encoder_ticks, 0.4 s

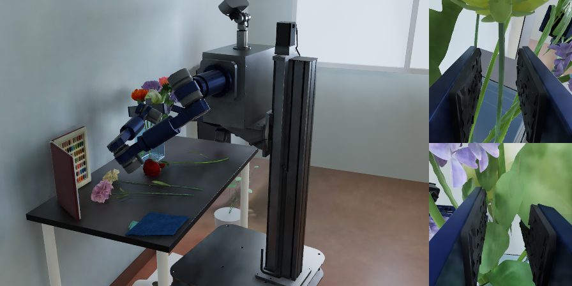R joints -99 93 99 -85 120 73 -99, 518 -142 237, 54 73 41, 84 -47 -27, 20. L joints 36 73 -15 -97 -30 28 -34, 531 -39 236, 46 -83 -31, -85 -51 11, 21. Torso joints 507. Base. Camera -800 1591 844, 49 -80 -34, -85 -52 0
917,3107,3176,1083,3416,2873,926,20,2461,2879,1874,941,1707,2364,1663,21,507,0,0,2048

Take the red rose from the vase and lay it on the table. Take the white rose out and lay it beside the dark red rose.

924,3115,3170,1083,3408,2864,926,20,2460,2895,1877,961,1709,2359,1663,21,507,0,0,2048
